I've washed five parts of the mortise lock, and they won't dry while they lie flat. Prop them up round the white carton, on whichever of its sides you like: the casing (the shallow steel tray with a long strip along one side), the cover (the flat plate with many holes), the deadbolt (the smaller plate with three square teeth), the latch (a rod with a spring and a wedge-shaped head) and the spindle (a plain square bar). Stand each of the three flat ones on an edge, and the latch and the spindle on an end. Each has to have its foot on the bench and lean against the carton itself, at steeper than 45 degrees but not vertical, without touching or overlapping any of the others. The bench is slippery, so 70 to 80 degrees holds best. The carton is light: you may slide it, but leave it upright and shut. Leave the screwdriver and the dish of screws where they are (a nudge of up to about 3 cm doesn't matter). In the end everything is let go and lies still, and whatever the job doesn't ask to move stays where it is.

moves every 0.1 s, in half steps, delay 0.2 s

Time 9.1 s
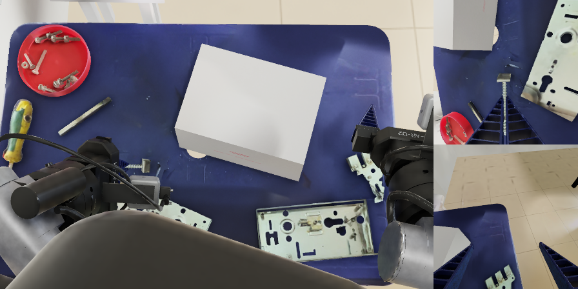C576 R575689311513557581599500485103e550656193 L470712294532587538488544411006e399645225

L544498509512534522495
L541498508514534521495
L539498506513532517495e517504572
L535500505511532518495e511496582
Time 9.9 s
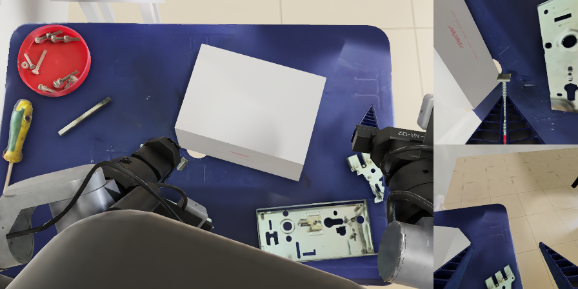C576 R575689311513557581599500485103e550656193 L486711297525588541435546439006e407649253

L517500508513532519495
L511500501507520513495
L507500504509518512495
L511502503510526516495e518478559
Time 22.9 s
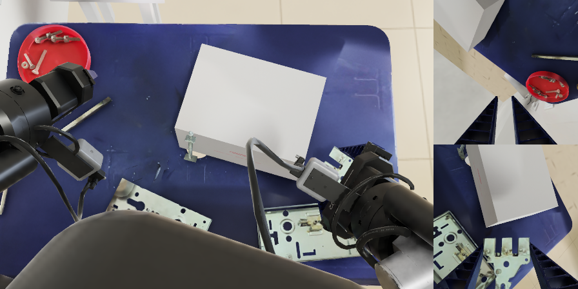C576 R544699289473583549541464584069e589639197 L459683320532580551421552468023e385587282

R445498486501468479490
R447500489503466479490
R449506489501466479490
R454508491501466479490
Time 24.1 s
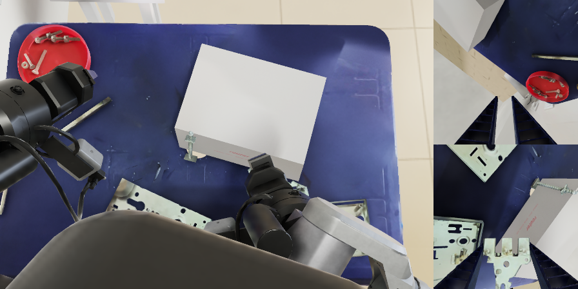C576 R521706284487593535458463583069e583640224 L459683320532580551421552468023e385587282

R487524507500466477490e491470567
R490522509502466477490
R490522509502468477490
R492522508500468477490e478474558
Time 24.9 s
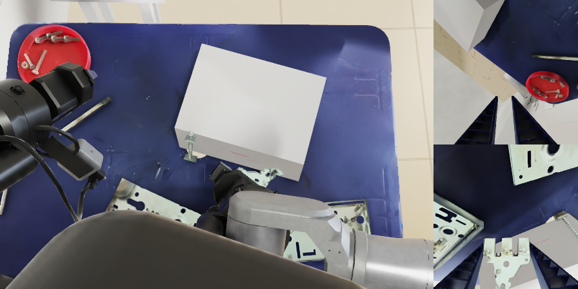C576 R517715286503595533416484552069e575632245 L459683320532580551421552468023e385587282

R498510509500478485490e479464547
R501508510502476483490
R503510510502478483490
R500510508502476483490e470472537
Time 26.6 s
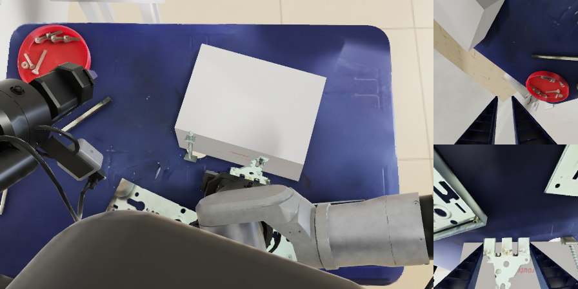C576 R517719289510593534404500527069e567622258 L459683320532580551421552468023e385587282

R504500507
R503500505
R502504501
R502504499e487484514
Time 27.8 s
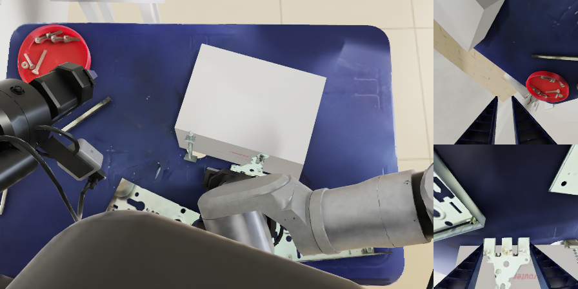C576 R518721290509594533404500527069e564617262 L459683320532580552421552468023e385587282

R500500500500500500516
R500500500500500500516
R500500500500500500512
hold
hold
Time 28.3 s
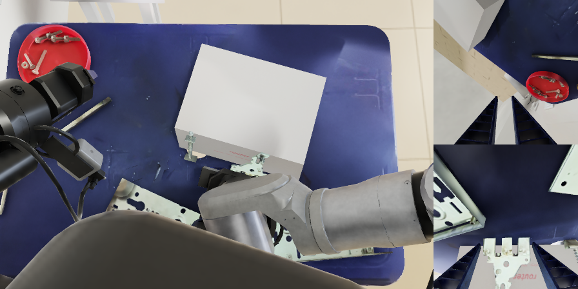C576 R518721290510594533404500527083e564617262 L459683320532580552421552468023e385587282

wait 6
R496486485
R492470471
R497466464495510505500
R507470463492522510500
R521476461491530513500
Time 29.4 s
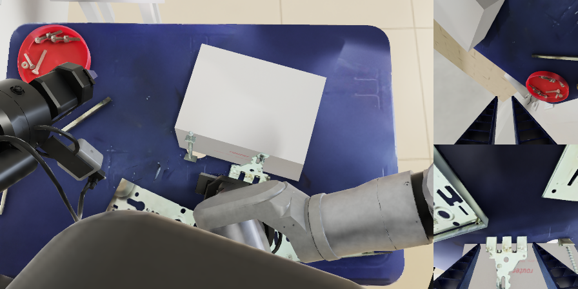C576 R517717285509595531405500530083e566615262 L459683320532580552421552468023e385587282

R530484457487532514500
R540488456487532514460
R542488456489532513460
R545492451487532514460
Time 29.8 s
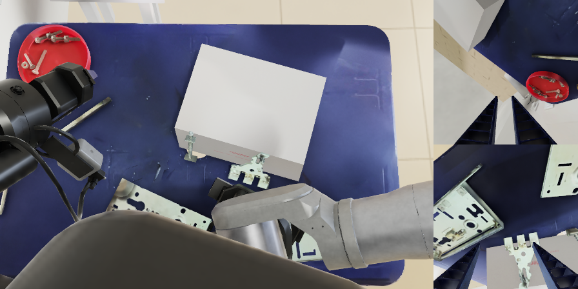C576 R523713278506597522414494551070e575614258 L459683320532580552421552468023e385587282

R545494453487532514480e570504444
R545498457489532513492e567506439
R543500458490532515500
R537502461488532516500
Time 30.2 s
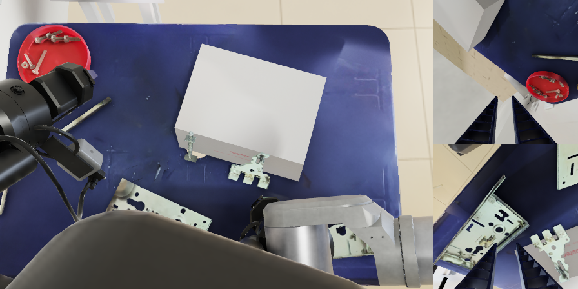C576 R533712269501599513429492570031e587612249 L459683320532580552421552468023e385587282

R538504465487532514500
R532504471489532513500
R528506474491532513500
R517504485494520508500
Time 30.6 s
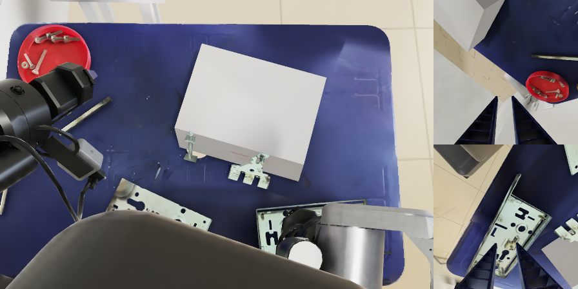C576 R540712262493600505448492585031e597610240 L459683320532580552421552468023e385587282

R515506488492518508500
R513508488492522510500
R518508491493520506500
R512508491494520508500
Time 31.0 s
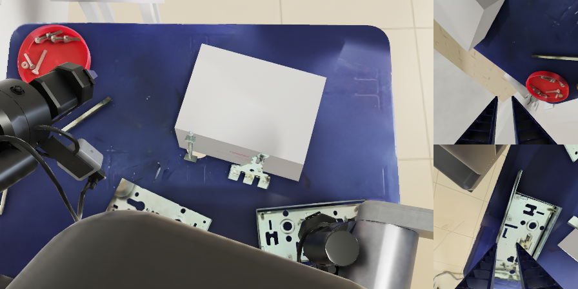C576 R543714258486599501463493593031e601608234 L459683320532580552421552468023e385587282

R511508495494522510500e512504474
R513510493492522508500
R507510496492524508500
R506512498490526511500
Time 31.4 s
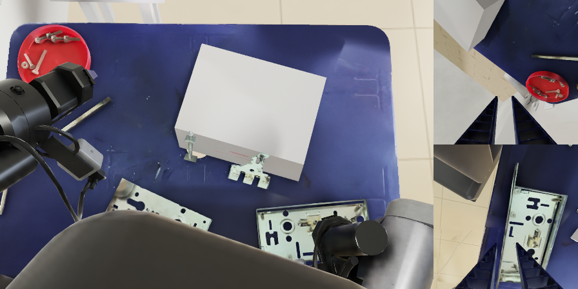C576 R545715257480598499477497597031e603608229 L459683320532580552421552468023e385587282

R506510498492520508500
R509506502499510502500
hold
hold
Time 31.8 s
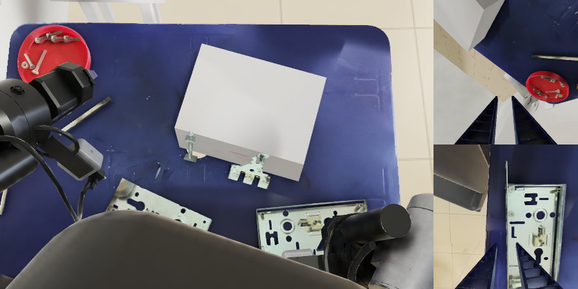C576 R545717257474597497490500600031e604608227 L459683320532580552421552468023e385587282

hold
hold
R499508498
R500518500
R498522501
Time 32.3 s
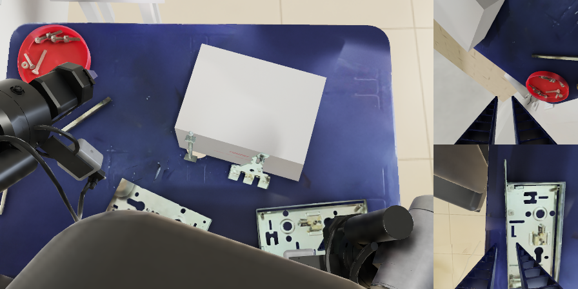C576 R546718257474597498491500600031e604609227 L459683320532580552421552468023e385587282

R499520498
R499514498
R499510498
R500504500500498500469
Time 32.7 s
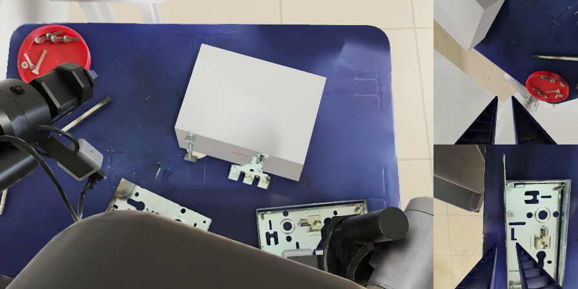C576 R546721257474597498491500600031e603611227 L459683320532580552421552468023e385587282

R499502498500498500469
R500502500500500500483
hold
hold
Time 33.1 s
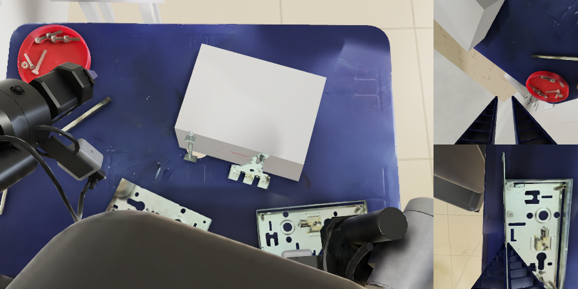C576 R546722257474597498491500600004e603611227 L459683320532580552421552468023e385587282

hold
R500492500
R500482500
R500464500
R499452504
R497466505
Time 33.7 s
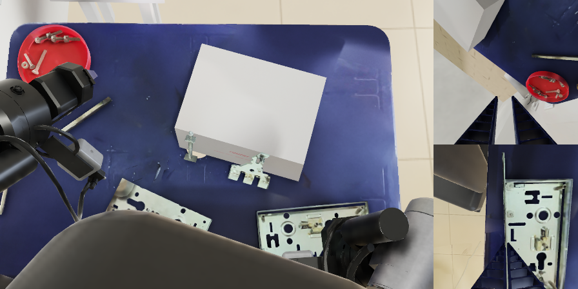C576 R546718256474597497491500600004e604610227 L459683320532580552421552468023e385587282

R497488505
hold
hold
hold
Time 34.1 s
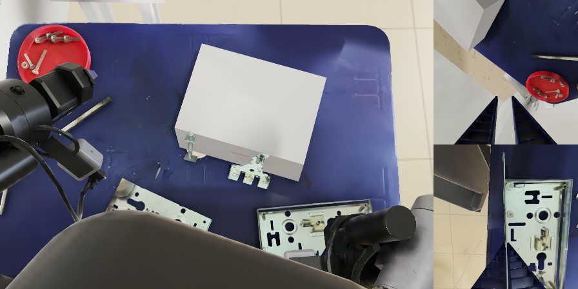C576 R546715256474597498491500600004e605606226 L459683320532580552421552468023e385587282

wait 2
R502480506494512508497
R503464512486524516497
R510448529488528518497
R509440535488530518497
R511434543488530518497
R512434546486528518497
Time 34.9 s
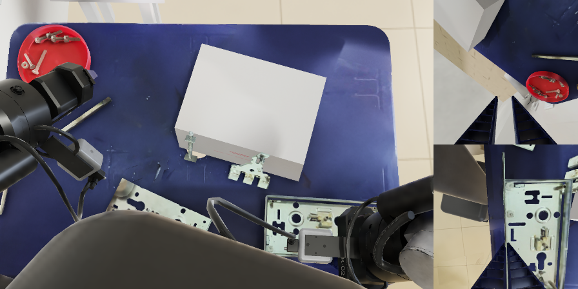C576 R546705259460592493510511599004e607601225 L459683320532580552421552468023e385587282

R515438550486528518496
R516444552488528518497
R516452552488528518496
R513458550486528518496e498520499
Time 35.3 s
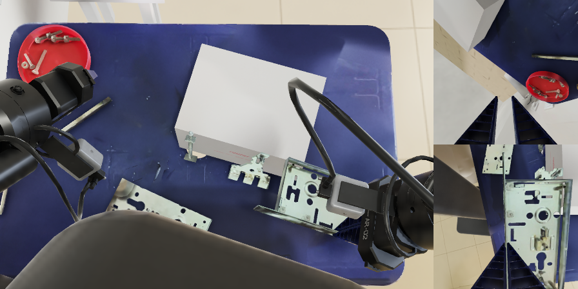C576 R548692268446584493527525593004e608597224 L459683320532580552421552468023e385587282

R511468549487530520496e494532502
R506474548485530522497
R508486546485528521496
R506492546485528521496
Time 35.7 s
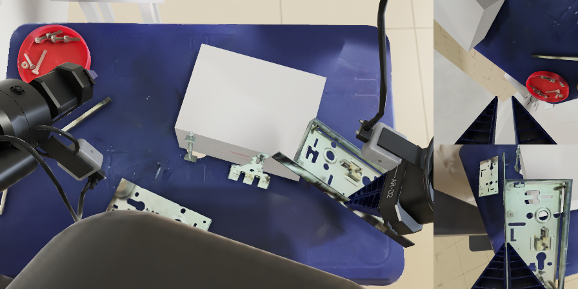C576 R550684278434575497541539582004e607600224 L459683320532580552421552468023e385587282

R504500540485528521497
R502504539485528521497e483550507
R500510533485528521497e481556505
R498512533485530522496
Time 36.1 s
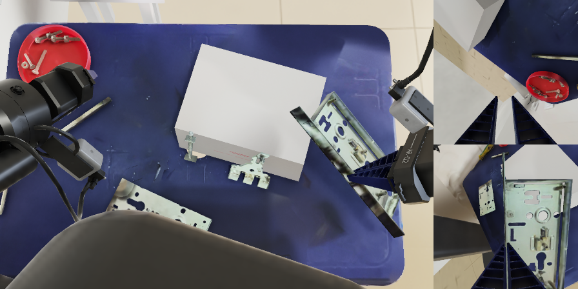C576 R550683286424565503549554568004e604607227 L459683320532580552421552468023e385587282

R497518530483528523496
R495520526483528523496
R494522524483528521496
R495524522483528521496
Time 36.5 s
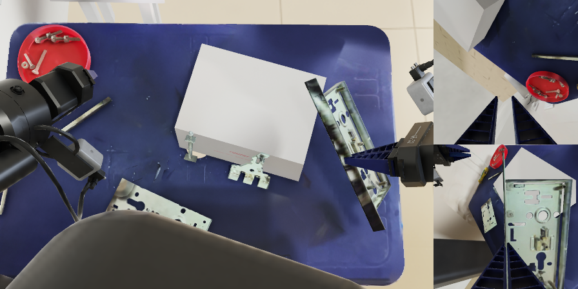C576 R549686293416552514551569551004e600616229 L459683320532580552421552468023e385587282

R492524519483528523496e471550499
R491524515483528523496e470550496
R490520515483528523496
R489520513483526523496
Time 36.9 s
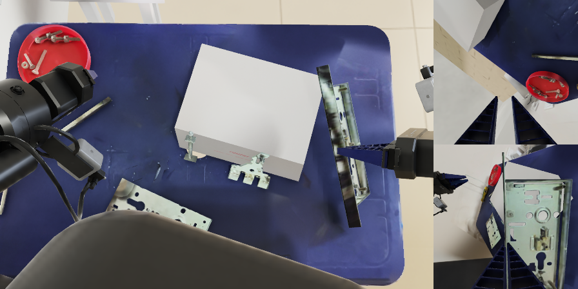C576 R548691297412541525548582532004e595625230 L459683320532580552421552468023e385587282

R488520509483526523496
R489520507483524521496
R495512503489516513496
R492508502491514513496
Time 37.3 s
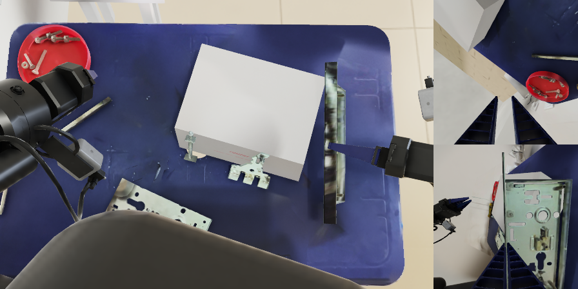C576 R546695299413532537539591513004e590631229 L459683320532580552421552468023e385587282

R491508504490516515496
R490510503490516515496
R493510504488518516496
R490510503486520518496
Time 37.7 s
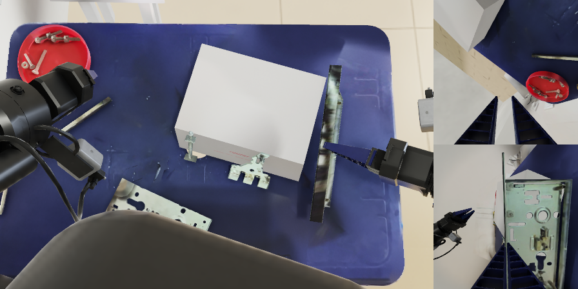C576 R545697300414526544531595503004e588635227 L459683320532580552421552468023e385587282

R490506501490516515496
R494502500496508507496
R496498501
R498496501
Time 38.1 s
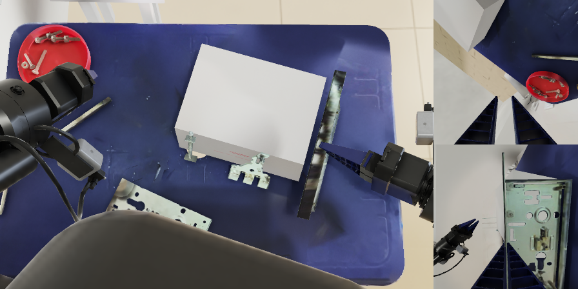C576 R544699300417523551523597493004e587637224 L459683320532580552421552468023e385587282

R498496501
hold
hold
hold
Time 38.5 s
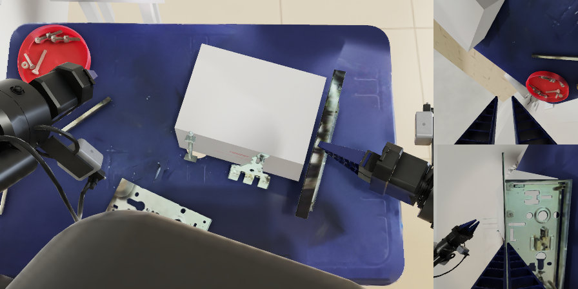C576 R544699300417522552522597493004e586638224 L459683320532580552421552468023e385587282

R496504501
R494510502501498502496
R494508502
R496504501501500502496
R496502499
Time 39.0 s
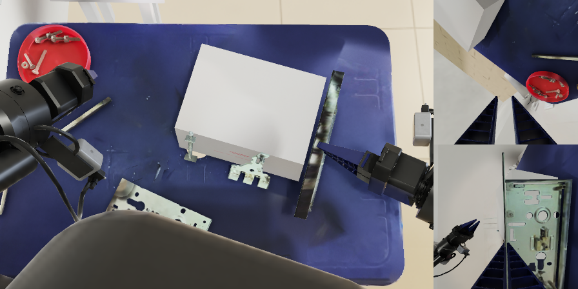C576 R543700301417521552521598493004e585638225 L459683320532580552421552468023e385587282

R494502502
R496504501e489504513
R496504501
hold
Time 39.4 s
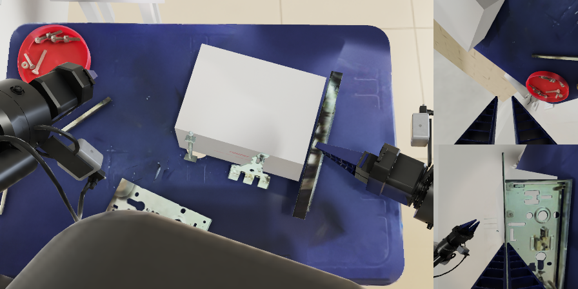C576 R543700300417521552520598493004e583639226 L459683320532580552421552468023e385587282

R498502501
R498504501e486502518
R498504501e484502519
R498504501e484502519
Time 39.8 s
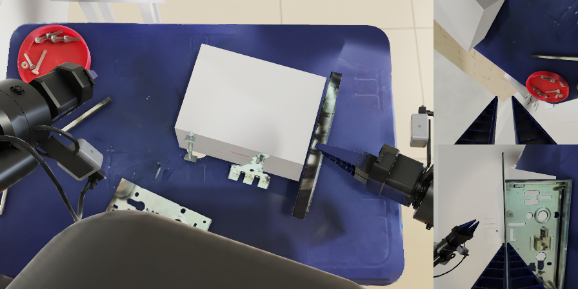C576 R543701300417521552520598493004e582639227 L459683320532580552421552468023e385587282

R498506501e485502521
R498508501e483500523
R500500500
R500500500500500500496
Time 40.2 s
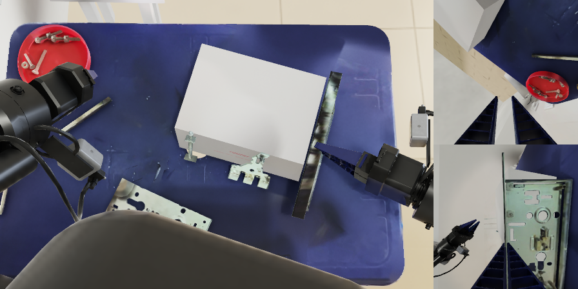C576 R543701301417520552519598494004e581639229 L459683320532580552421552468023e385587282

hold
hold
R498500501500500500514
R498500501500500500514
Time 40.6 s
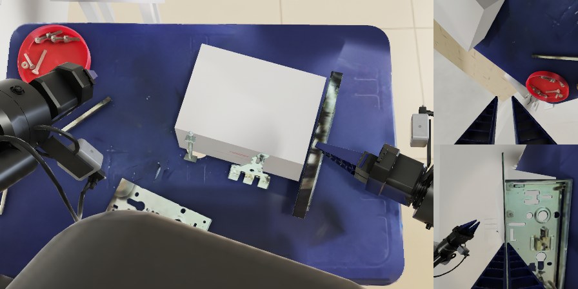C576 R543701301417520552519598494004e581639229 L459683320532580552421552468024e385587282

R499502498500500500511
R501504498
hold
hold
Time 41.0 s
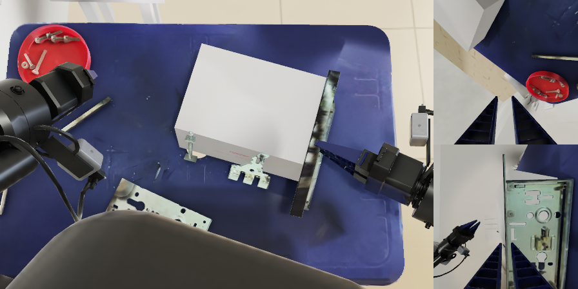C576 R543701301417520552519598494016e581639229 L459683320532580552421552468024e385587282

hold
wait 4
R515496494 L505516488494490508540
R531492486 L510532475488480516540
R547488483 L525540462488480516540
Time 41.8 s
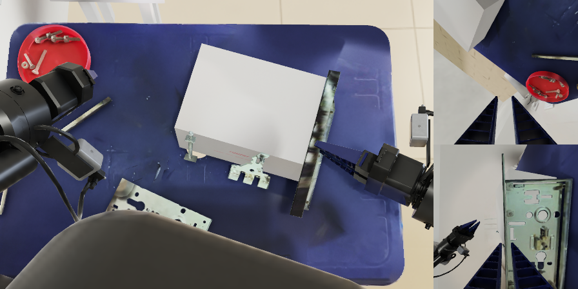C576 R543701300417519552519598494016e582639229 L457684320527582551421549463037e388591284

R551482482 L526544458489480513540
R542484487 L522538465490484511536
R535482485501502496500 L519538464492484510520
R535480483e542486448 L522542459493482512507
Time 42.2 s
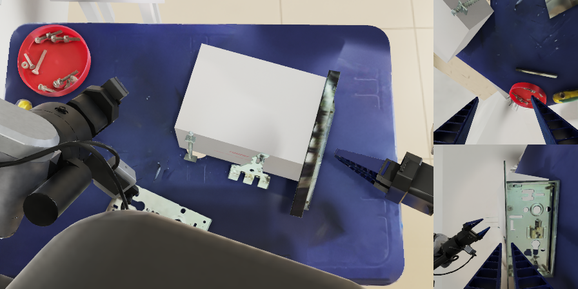C576 R552698296417520552519598494016e585637227 L462693311511588546423537448097e400604292

R530480480501500496500e531488461 L520538459492486510500
R525488485501500496500 L518536460492486510500
R529494484502502493500 L518540452493482512500
R519500487 L519530464494486508500
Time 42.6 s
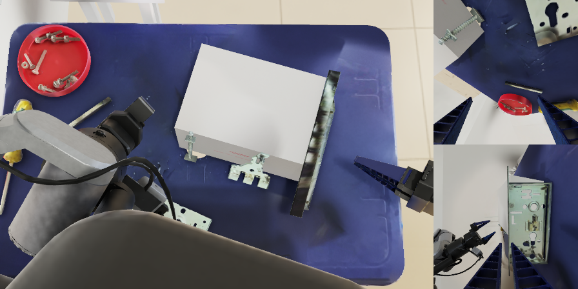C576 R558695293418522553523597494016e590635220 L466701303499591542427528438102e413616295

R516500490501502496500 L518528464494486508500
R516500492 L519532454493480512500
R513500495 L525536444491478513500
R506498500 L522532451493478512500e579524494
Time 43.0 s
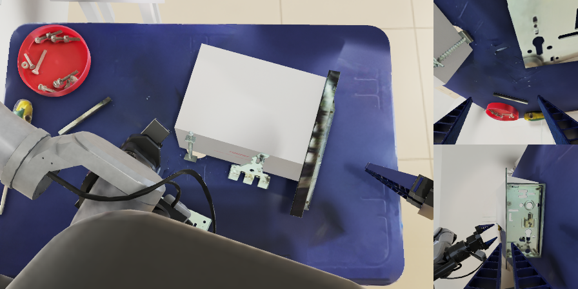C576 R561695290419524554526596495016e593634217 L470708293487592536433519428102e426625294

R501496504 L519526454493480512500e576510499
R501496504 L519520462495482512500
R501498502 L515518463494480510500
L514516465494480510500e552504493
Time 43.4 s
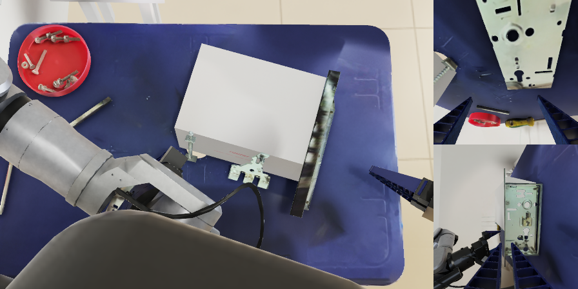C576 R562695290419525554526596495016e593634217 L474713283474593528444509418102e440631292

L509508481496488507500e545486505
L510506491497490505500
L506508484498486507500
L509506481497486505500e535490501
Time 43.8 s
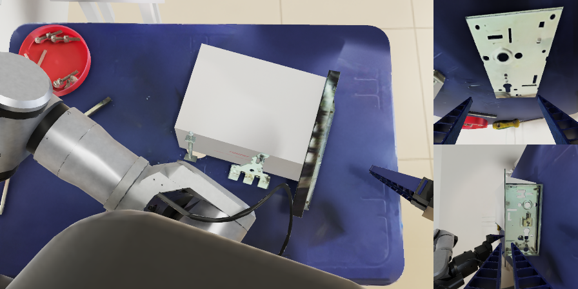C576 R562695290419525554526596495016e593634217 L476716278466592521453503412102e449632291

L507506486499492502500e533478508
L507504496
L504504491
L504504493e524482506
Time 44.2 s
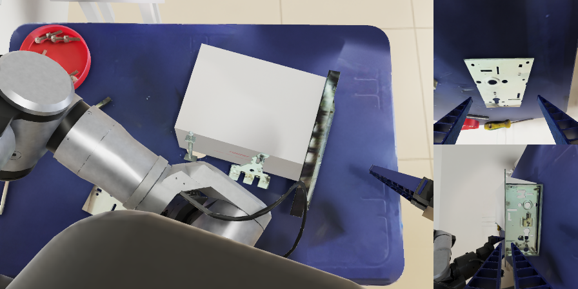C576 R562695290419525554526596495016e593634217 L477717274463591518458501409102e454630291

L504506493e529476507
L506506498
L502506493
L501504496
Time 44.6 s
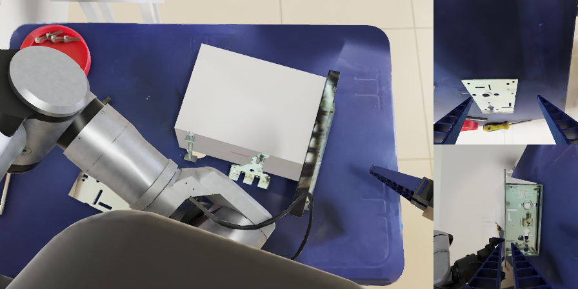C576 R562695290419525554526596495016e593634217 L478718272463591518458501409102e457628291

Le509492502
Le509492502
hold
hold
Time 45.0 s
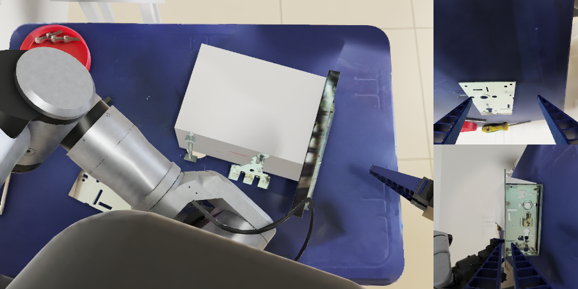C576 R562695290419525554526596495016e593634217 L478718272463591518458501409102e458627291

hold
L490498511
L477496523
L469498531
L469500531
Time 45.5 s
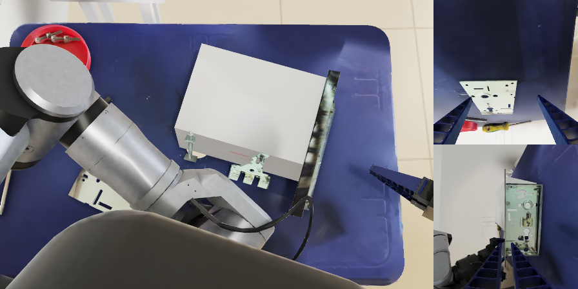C576 R562695290419525554526596495016e593634217 L476718274463591518459501409102e457626292

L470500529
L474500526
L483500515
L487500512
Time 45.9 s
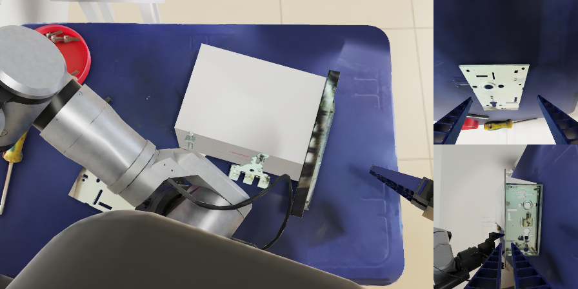C576 R562695290419525554526596495016e593634217 L470718280463591518458501409102e451624295

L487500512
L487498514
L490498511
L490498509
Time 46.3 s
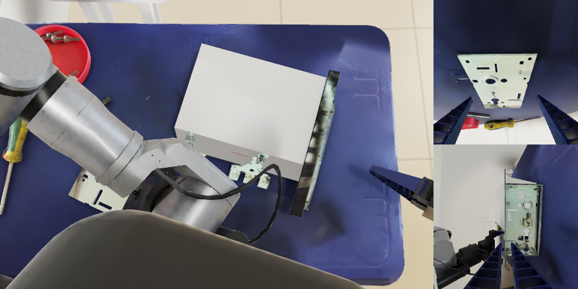C576 R562695290419525554526596495016e593634217 L467718282463591518458501409102e448623297

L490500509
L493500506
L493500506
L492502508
